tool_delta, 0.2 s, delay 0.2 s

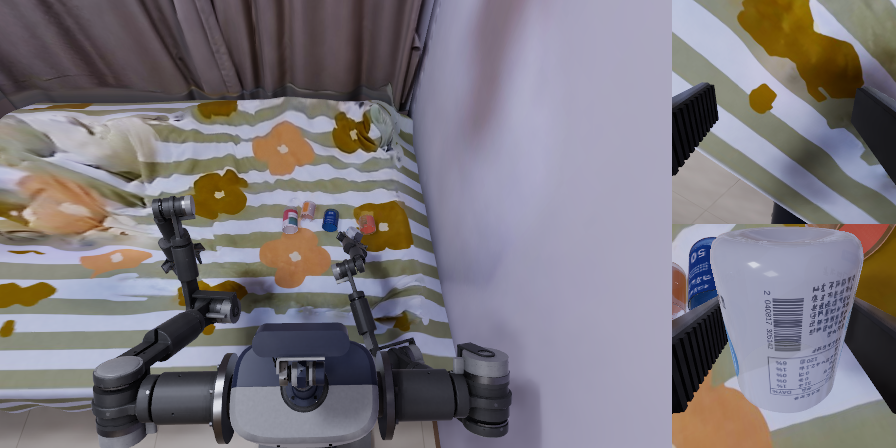R 95 1388 813, -4 70 71, 88 37 -31, 61. L -473 1225 586, -3 100 -6, 75 6 66, 74. Camera 1487, 2 84 53, 100 -3 0

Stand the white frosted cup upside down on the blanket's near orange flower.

R498492502494517489496 L500500500
